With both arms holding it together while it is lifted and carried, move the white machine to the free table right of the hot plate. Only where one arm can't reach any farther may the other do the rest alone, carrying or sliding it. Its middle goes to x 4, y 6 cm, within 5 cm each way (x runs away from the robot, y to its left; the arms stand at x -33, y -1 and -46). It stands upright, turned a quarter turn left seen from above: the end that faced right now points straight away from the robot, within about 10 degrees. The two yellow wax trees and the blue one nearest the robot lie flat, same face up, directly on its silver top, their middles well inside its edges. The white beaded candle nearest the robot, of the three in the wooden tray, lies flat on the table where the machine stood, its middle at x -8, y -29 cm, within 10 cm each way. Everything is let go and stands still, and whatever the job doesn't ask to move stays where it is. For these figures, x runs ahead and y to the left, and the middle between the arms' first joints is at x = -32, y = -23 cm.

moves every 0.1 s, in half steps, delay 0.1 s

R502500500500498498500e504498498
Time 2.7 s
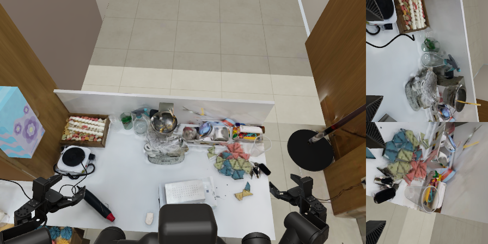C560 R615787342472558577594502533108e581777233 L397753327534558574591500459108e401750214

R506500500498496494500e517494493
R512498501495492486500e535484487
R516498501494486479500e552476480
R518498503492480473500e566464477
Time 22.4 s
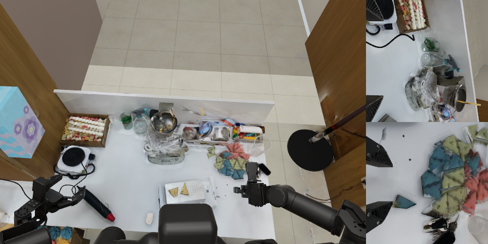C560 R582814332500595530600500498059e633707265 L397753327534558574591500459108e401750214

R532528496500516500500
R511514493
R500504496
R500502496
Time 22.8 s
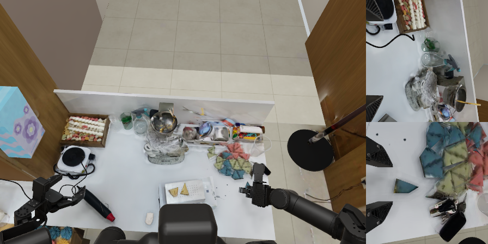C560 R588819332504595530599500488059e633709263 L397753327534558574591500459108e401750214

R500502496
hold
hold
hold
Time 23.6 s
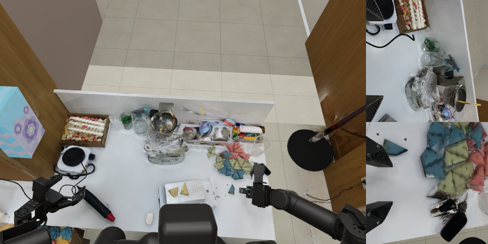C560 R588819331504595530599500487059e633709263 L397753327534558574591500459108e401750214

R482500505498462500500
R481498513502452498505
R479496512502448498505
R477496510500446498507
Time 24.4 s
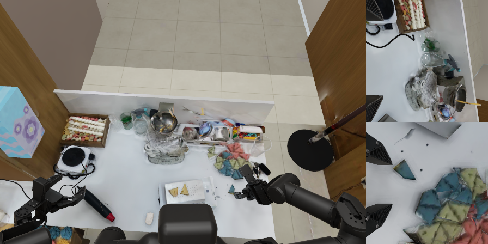C560 R578820333483595524582500557068e631703272 L397753327534558574591500459108e401750214

R475498508500444498500
R477498508500446498506
R475500506500446498500
R479500508500452498505
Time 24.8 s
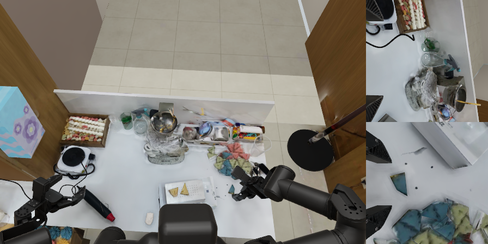C560 R572820333476596516556500583072e629700277 L397753327534558574591500459108e401750214

R483500507500458500500
R492500505500478500500
hold
R502500504
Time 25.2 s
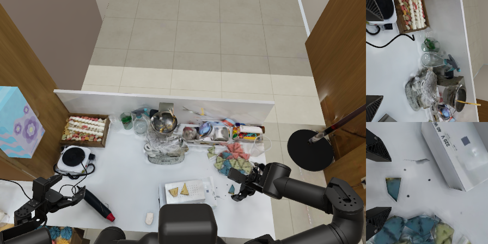C560 R569820334472596510536500593076e627698281 L397753327534558574591500459108e401750214

R504498504
R502498504
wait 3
R493516508500500500487
R483532513500502500487
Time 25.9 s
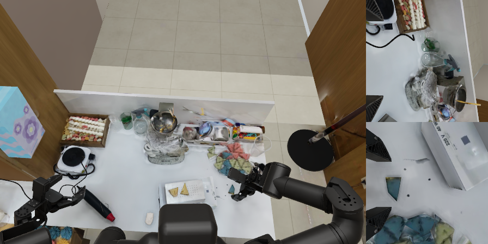C560 R569820335473596511536500593074e626699283 L397753327534558574591500459108e401750214

R484538505500502500489
R490536499500500500495
R496534498
R498532498
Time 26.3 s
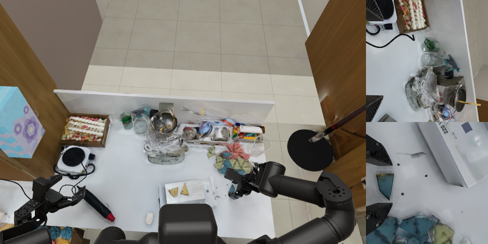C560 R567827337473596511537499593063e624700288 L397753327534558574591500459108e401750214

R500518496498500500468
R498506496498500500468
R498500500500500500476
R500500500500500500488
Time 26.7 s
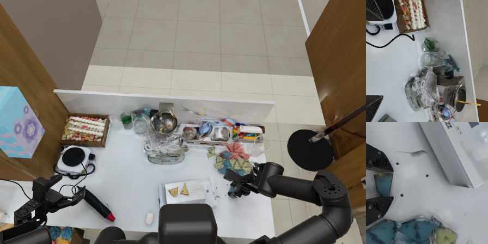C560 R567829336473596511537500593043e623702290 L397753327534558574591500459108e401750214

R500500498500500500488
R500500498500500500488
R496468498 L530506504498510504500
R492436497 L560514509496520506500
R460406499502488502490 L593522515491534511500
R434396495502480502490 L611526519489540513500
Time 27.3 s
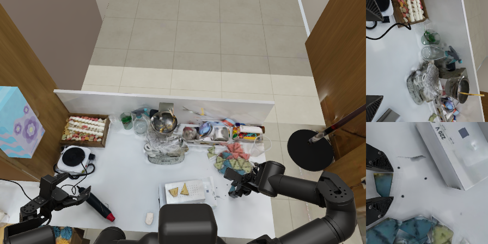C560 R565820335473596509535501594043e623697288 L408755329540562568585502448108e397748217

R416388494502476502490 L623528520489544513500
R414388493502476500490 L625530516489544513500
R412390493504474500490 L625530514491544513500
R412392491504472500490 L625530512491544513500e434448603
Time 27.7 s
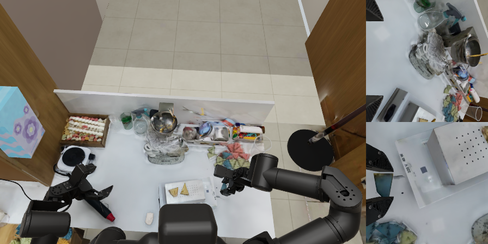C560 R550801332472596505521502598043e620687289 L429760332550569551568505427108e387742228

R407402487504470500490 L624534506491542511500e439440614
R397410488504468500490 L620538501489540513500
R395450484502466498490 L615540495491534511500
R395482484502466500490 L605540490493530512500
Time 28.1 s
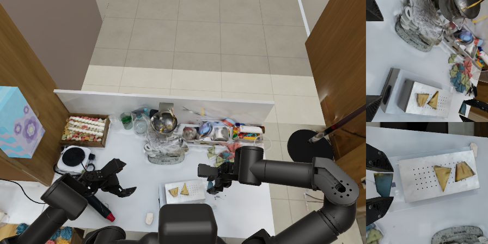C560 R531783329471596500501500600043e611676295 L454768333556576532544504411108e376729250

R427522484500478500490 L585538485493524508500
R457546491500488500490 L563538485493518508500
R485550493 L566544477493516508500
R494544494 L573554469493516510500
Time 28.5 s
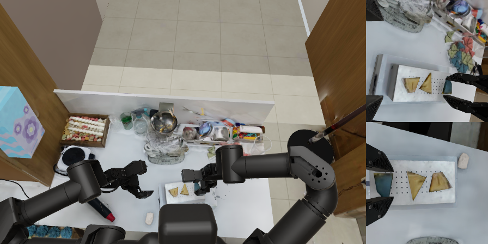C560 R518787327471596497487499599043e600674305 L473774331557579521529504404108e374705272

R500524498498500500540 L581562458491518509500
R500508498498500500540 L588562457491520507500
R498500500500500500540 L575552462494516506500e576482608
R498500500500500500540 L560540471496512504500
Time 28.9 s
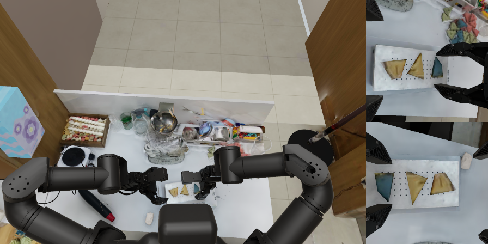C560 R518791327472596496487500599073e598677307 L489784325555583511518502402108e388683296

R498500500500500500528 L533520483496506502500
R498500500500500500518 L511508493
R500500500500500500507
hold
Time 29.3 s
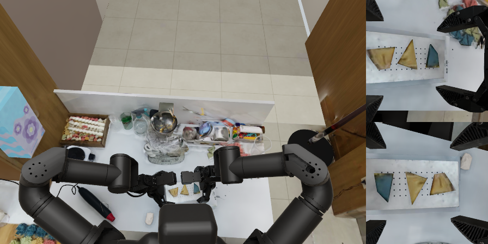C560 R518791327472596496487500599108e598677307 L495788322554584507514500401108e395683305

hold
hold
R510504499499500516500 L520510504
R518510497496500530500 L540520507
R531524488491502535500 L550530506
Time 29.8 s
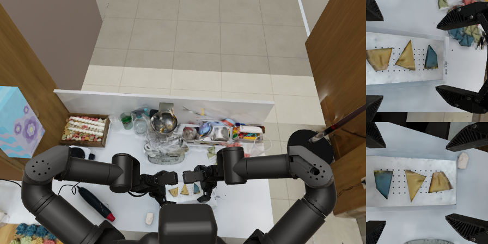C560 R518791328464593496485498599108e603680304 L498789323554584508514500401108e397684308

R527530488491502537500 L548534504
R517542489492504523500 L540540501500502500500
R507550492495504510500 L534544503
R494546494 L528544502
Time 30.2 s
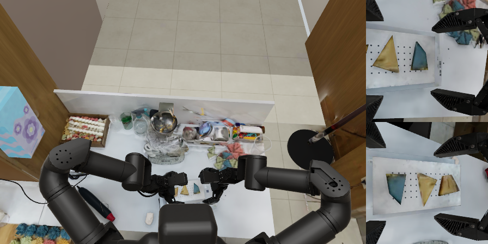C560 R522798327446584493487499599108e617692296 L507798324554584508514500401108e408688318

R494544494 L526542502
R496524496498500498462 L516524499500500500461
R498508496498500498462 L506508498500500500461e500514502
R500500500500500500466 L502498500500500498466e492508497
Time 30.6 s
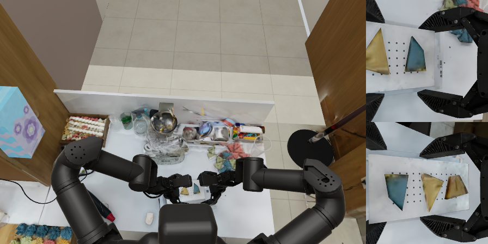C560 R521803326446584493487500599098e616695298 L510803324554584508514500401098e413692322

R500500500502500500480 L500500498498500498479
R500500500500500500480 L500500500498500500479
R500498502500500500479 L500500500500500500479
hold
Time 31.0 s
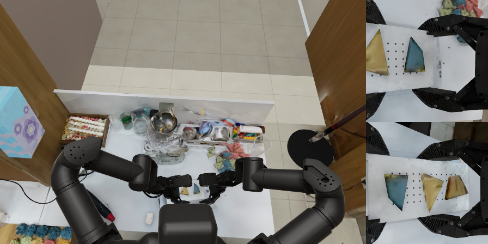C560 R521804326446584493487500599091e616695298 L511803324554584508513500401091e412692321

hold
R490474503 L490474501
R481448507500498500490 L480448504500498500490
R463428515502496500490 L463428513502496500490
R450426522504494500490 L452424518502496500490
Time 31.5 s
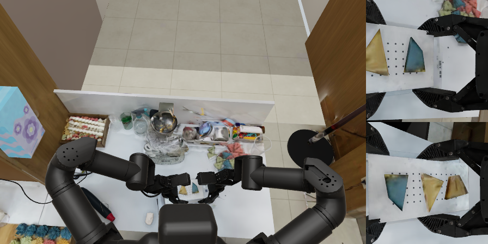C560 R518797325446584491486502599091e614692299 L508797324554584507514499401091e408689317

R428446527504492500490 L428446523502492500490
R411466531504488500490 L412466527504490498490
R401486532502488500490 L402484527502488500490e405526408
R399496530500488500490 L400494524502488500490
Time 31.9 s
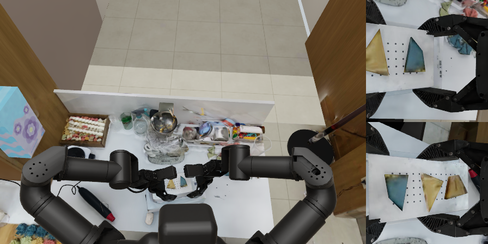C560 R503788330446584489480500598091e604687307 L493787328554584511520500402091e393685303

R400500528500488500490 L402498523500488500490
R400498528500488500490 L402496525500488500490
R399498530502488500490 L400496524502488500490
R399498530502488500490 L402496527502486500490
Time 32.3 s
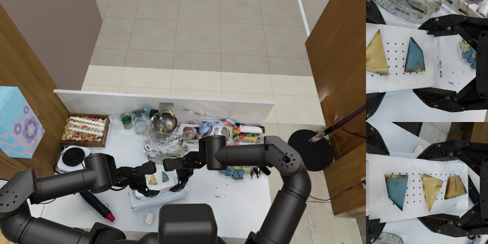C560 R483788336447584484472500596091e585688318 L472787333553584515528499404091e378696283

R402500528500488500490 L404498525500486500490
R399500530500488500490 L402496527502488500490
R403498533502488500490 L406496527502486500490
R405498531502488500490e413544511 L408494527502486500490e507562430
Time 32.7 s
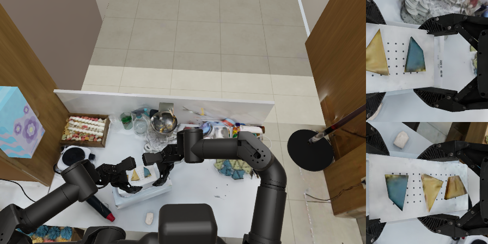C560 R462788341449584480464501593091e566693324 L452787337551584519535499406091e372717262

R420498526502492500490e429546507 L422496522502490500490
R432500521500494502490 L434496517500492500490
R463498513500498500518 L465498509
R485496507500500502518 L488496505
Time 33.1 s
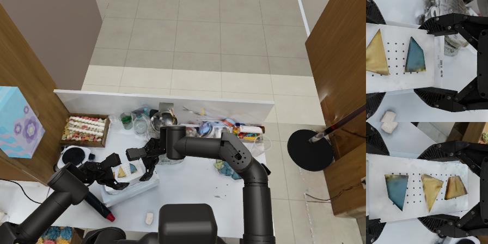C560 R448788345451584477458500591092e553701325 L438787341549584522542500409091e374725253

R517464511500500502515 L500496502
R539438517498500500508e544480501 L504490506
R567422519500504500500e574466498 L499490510504486498490
R584422508500508502500 L499490512504474498490
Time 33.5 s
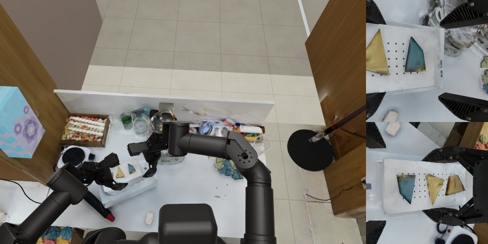C560 R453780348451584477458500591108e559700325 L437788340549585522544498410091e374726252

R611448497502514498500 L499490514504464500490
R622470483502518498500 L501488514504460500490
R629486472500518498500 L499486516506460500490
R629488472500518498500 L501484518506464500490
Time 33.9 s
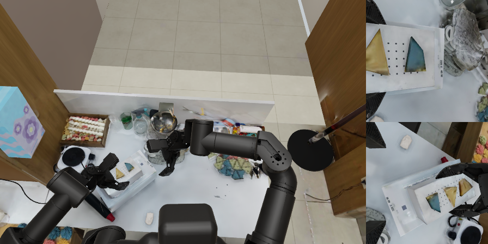C560 R474770347449584483468500595108e581693320 L435789341540585534567498426091e376733252

R629490472500518498500 L504484520506474498490e519544519
R629490472500518498500 L506482521508484497490e509516515
R629492472500520496500 L497488518506484498490
R629490472500520498500 L493492515504480500490
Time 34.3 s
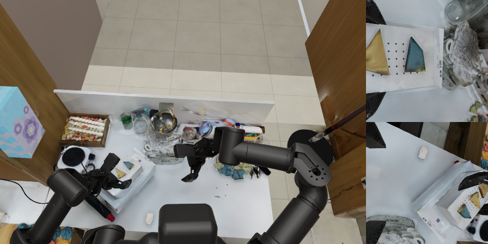C560 R500768341448585490480500598108e604691307 L435789342533585542579499439091e380743254

R627490472500520498500 L501490516504480498490e503504512
R629490472500520498500 L499490516502478498490e486476501
R627490472500520498500 L491498517502470500490
R627490472500520498500 L493504515500464500490
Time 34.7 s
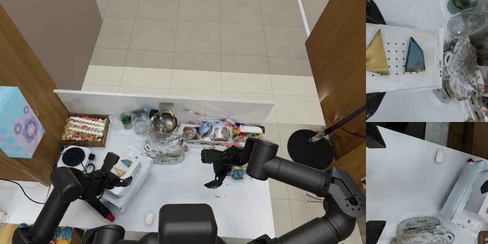C560 R526766336449586497494500600108e623693287 L435788344526584548588500453091e381744255

R606492476500516500500 L495508518500458500490e483466493
R588492479500514500500 L494512520500456500490e486472499
R547496488500508500500 L493516517500462500490
R514498495 L501516514500468498490
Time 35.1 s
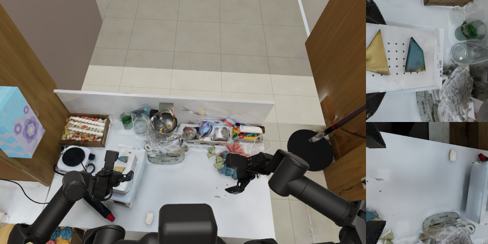C560 R547764332450587503505500600108e632700267 L432790348510584553598500482091e378739255

R498502496 L503522514502476500490
R498502496 L503530514504482500490
L503518508502492498490
L502502506
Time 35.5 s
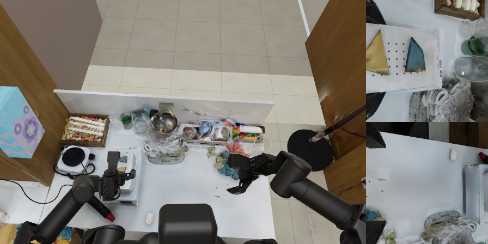C560 R547764332450586503505500600108e633700265 L432797350501585553600500497091e380742255

L497490510
L497490510
L497490508
L497490508
L500492506
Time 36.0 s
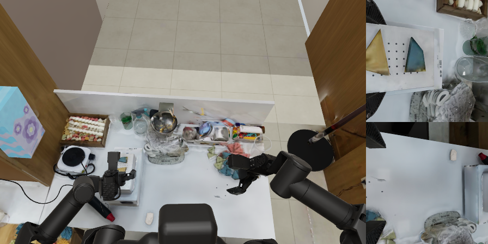C560 R547764332450586503505500600108e633700265 L432797350502585553600500498091e380743255

L502496502
L502496502
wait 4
L500512500
L500526500
